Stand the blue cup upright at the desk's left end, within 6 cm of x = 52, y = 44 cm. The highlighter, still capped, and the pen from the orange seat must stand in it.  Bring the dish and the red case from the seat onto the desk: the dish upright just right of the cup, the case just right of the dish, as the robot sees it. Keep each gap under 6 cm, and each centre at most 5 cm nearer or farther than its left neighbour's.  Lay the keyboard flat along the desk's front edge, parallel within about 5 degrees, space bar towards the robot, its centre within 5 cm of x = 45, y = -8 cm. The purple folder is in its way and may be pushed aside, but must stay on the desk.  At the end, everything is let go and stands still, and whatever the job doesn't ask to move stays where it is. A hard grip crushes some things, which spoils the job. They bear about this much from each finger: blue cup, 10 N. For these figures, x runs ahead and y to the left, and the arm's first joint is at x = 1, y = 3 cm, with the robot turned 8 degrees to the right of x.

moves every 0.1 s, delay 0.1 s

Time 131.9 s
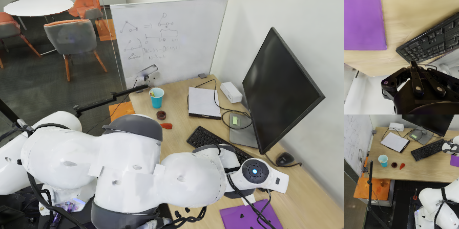C548 R614686321554580526472489595003e482582285

R548522492504502497500
R550523493504502498500
R543523494503501499493
R535529495503501499486
R527533496502501500488
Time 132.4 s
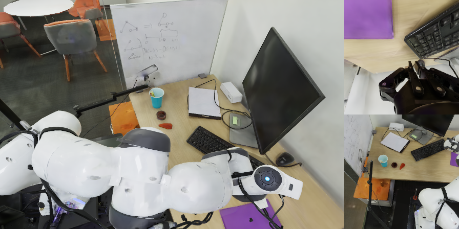C548 R628688319558577526474488596005e486596287

R521535497
R516533497
R511531498
R506528498
R502527499
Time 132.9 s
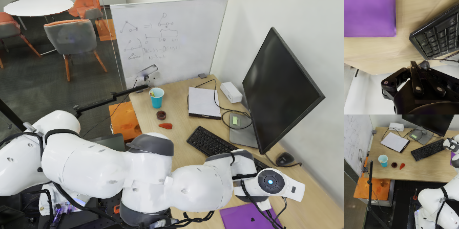C548 R632694319559577526474488596003e488604290

R500526499
R499526499
R499526499
R499523499
R500520498
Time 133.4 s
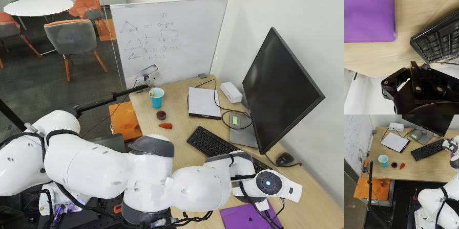C548 R632697319559577526474488596003e488607291

R500518498
R500516497
R500516497
R499516497
R499515498
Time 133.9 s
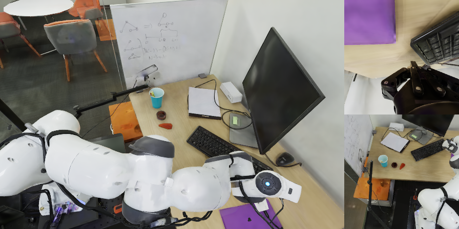C548 R632699319559577526474487596003e488609292

R500511499
R501505500
hold
R501498501
R500497500
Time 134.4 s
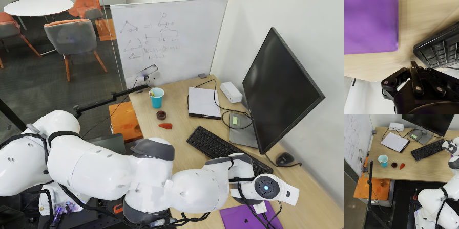C548 R632702319558577527474486596003e489612292

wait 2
R498500500
R498500500
R498500500
R498500500
R498500500
R498500500
R498500500
R498500500
R498500500
R498500500
hold
R499499499
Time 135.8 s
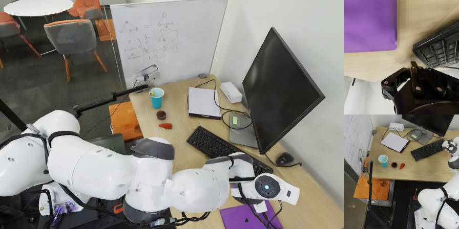C548 R632702319558577527474486596003e489612292

R499499498
R499499498
R499499498
hold
hold
hold
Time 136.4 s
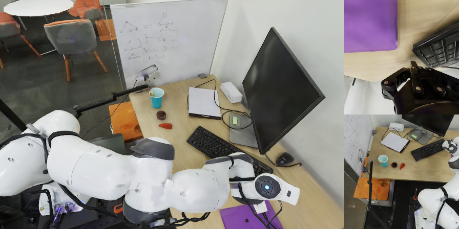C548 R632702319558577527474486596003e489612292

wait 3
R498499503
R495499505
R492499508
R491498508
R489497510
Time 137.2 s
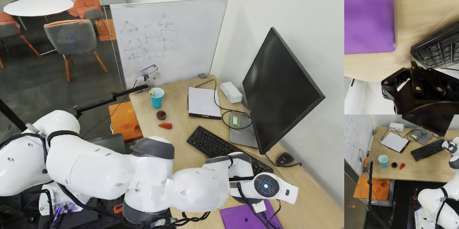C548 R630702320557578527473487595003e488609292

R486497512
R483498516
R479499519
R477500522
R475500525
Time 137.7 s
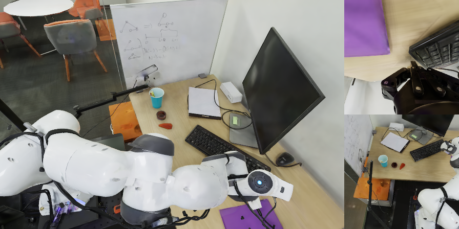C548 R626701322558577526475487596003e488604291

R479501522
R480501523
R481502523
R483502524
R486502522
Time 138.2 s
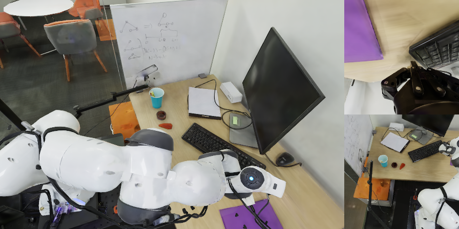C548 R620701325558577526475487596003e488598291

R487502522
R488502522
R488502523
R488503524
R487503525
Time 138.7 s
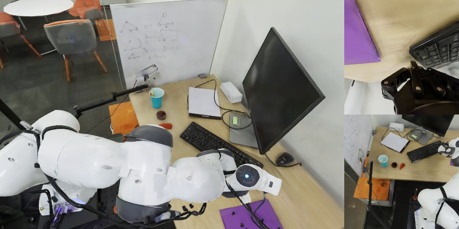C548 R618701326558577525475487596003e488596291

R489503524
R491504523
R493504522
R494504522
R495504521
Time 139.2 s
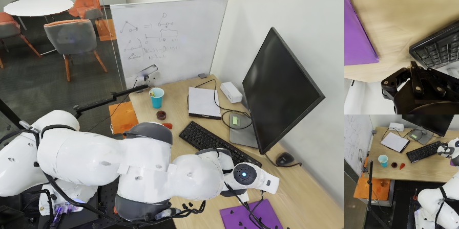C548 R616701327559577525475487596003e487594292

R495505521
R495505520
R496505519
R496505519
R496505519
R499502508
R502499497500500500496
R501488495500500500514
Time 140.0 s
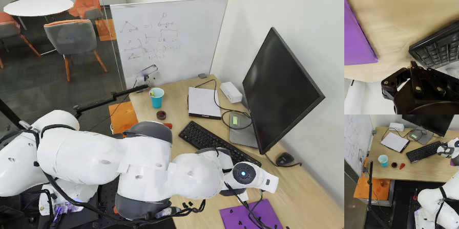C548 R616701328559577525475487596003e487593291

R500477492
R487470497498497500500
R474468503497493501493
R473474507497492501486
R467478515496490501540
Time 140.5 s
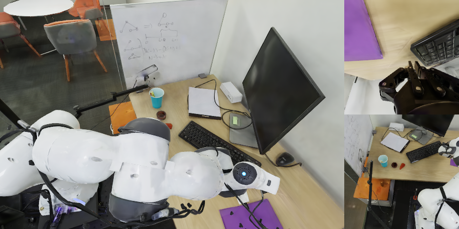C548 R610695325556579524474489596005e485585290

R464480522495487501540
R467482525496487501540
R469483533495486501540
R472484539495486502540
R478485538495487502540
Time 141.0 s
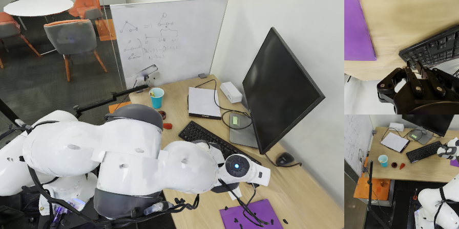C548 R597692333550582527463492593039e481575291

R482487544495486503540
R486489548495486503540
R491490545495487502536
R493490548495487502527
R494491550494486502519
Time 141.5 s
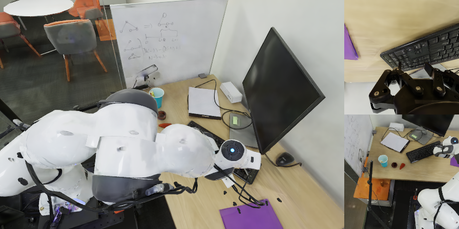C548 R590692346542586528454494588077e480571295

R497491545495487502510
R498489548494486502500
R500488550494485501500
R504488546494486500500
R507489549494485500500
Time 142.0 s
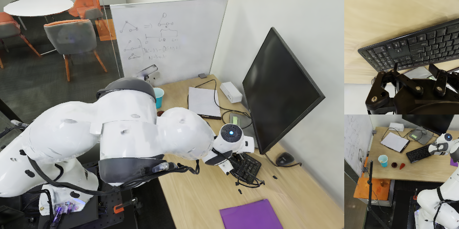C548 R584692361534590528443496582088e481569302

R510491551494484500500e509514517
R512492547494485500500
R520498549495485501500
R527506550495484501500
R530509544497486501500
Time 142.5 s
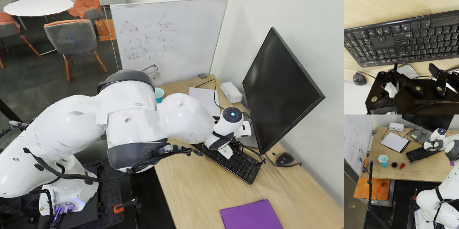C548 R582691376524594524430500571088e482571309

R534516537498488500500
R535521529500490500500
R533518521500492499500
R529519516501494498500
R525518514502496498500
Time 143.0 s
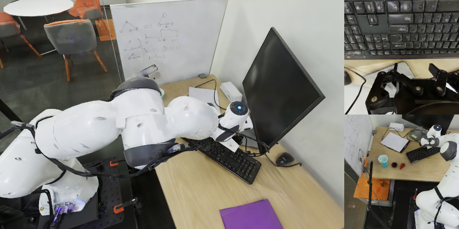C548 R586697381520595523424499565088e486579313

R522517512502497498500
R520512511501497498500
R518509510501497497500
R516510509501497498500
R516510508501497497500
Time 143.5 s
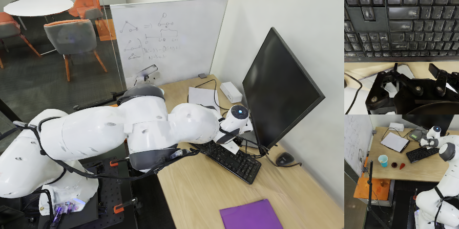C548 R588701382519595524424499565088e488584314

R515511507501497497500
R515512506501498497500
R514513506501498498500
R514511506500498498500
R514510505500498498500
